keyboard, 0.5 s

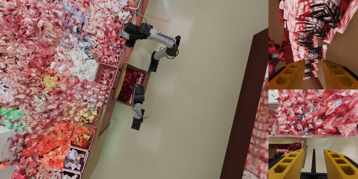R -54 921 451, -47 87 13, 26 0 96, 40. L 33 1375 44, 4 100 1, 96 -3 -28, 34. Camera 1182, 0 100 7, 100 0 0

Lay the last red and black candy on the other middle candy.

R> x1 L> a1 w1 k1 q36 z6
